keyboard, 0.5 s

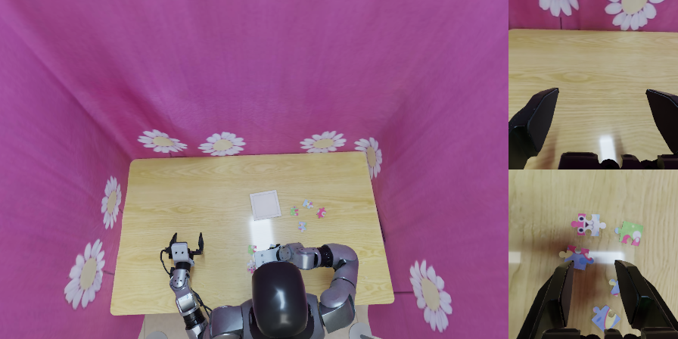R 31 1086 114, -48 88 -6, -13 -1 99, 37. L -242 1051 197, 1 31 95, 100 -2 0, 82. Camera 1151, -1 92 39, 100 1 0

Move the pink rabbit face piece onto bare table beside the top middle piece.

R> d43 r16 w6 x1
